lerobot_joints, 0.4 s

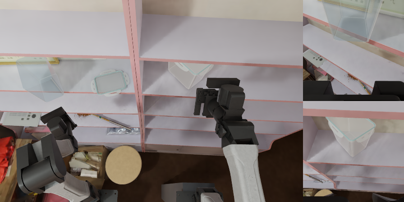R joints 1 71 73 -41 -1 -1, 338 -221 837, 77 2 -64, 3 -100 0, 74. L joints 29 105 28 48 -2 -3, 346 419 587, 75 46 -47, 53 -84 3, 21. Camera 52 -3 1465, 43 -1 -90, 2 -100 2
{"right_j1.pos": 0.6, "right_j2.pos": 71.5, "right_j3.pos": 72.7, "right_j4.pos": -41.1, "right_j5.pos": -0.8, "right_j6.pos": -0.7, "right_grip.pos": 100, "left_j1.pos": 28.7, "left_j2.pos": 105.0, "left_j3.pos": 28.3, "left_j4.pos": 48.4, "left_j5.pos": -2.4, "left_j6.pos": -3.4, "left_grip.pos": 28}

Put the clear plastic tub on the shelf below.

{"right_j1.pos": 0.6, "right_j2.pos": 71.5, "right_j3.pos": 72.7, "right_j4.pos": -41.1, "right_j5.pos": -0.8, "right_j6.pos": -0.7, "right_grip.pos": 100, "left_j1.pos": 39.3, "left_j2.pos": 82.0, "left_j3.pos": 40.9, "left_j4.pos": 16.2, "left_j5.pos": 9.2, "left_j6.pos": 4.5, "left_grip.pos": 27}
